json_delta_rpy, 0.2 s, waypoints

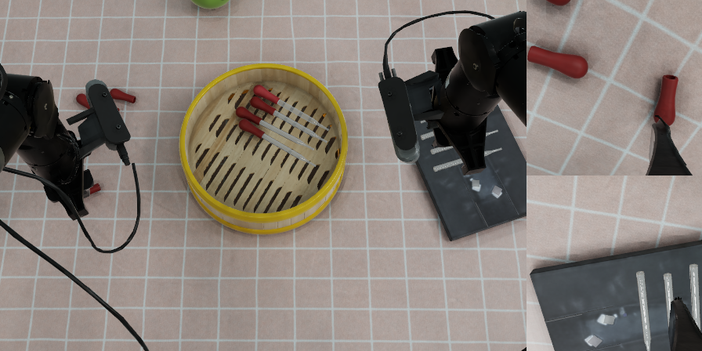R 317 -200 103, 7 3 -100, 99 15 8, 18. L 286 253 56, -1 0 -100, -92 -40 1, 29. Camera -14 6 865, 35 1 -94, -3 -100 -2

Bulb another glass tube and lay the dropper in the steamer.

{"right": {"position": {"x": -5.8, "y": -47.3, "z": -25.6}, "rotation": {"roll": -1.8, "pitch": 3.7, "yaw": 7.6}}, "left": {"rotation": {"roll": 0.0, "pitch": 0.1, "yaw": -0.1}, "grip": 0.30}}
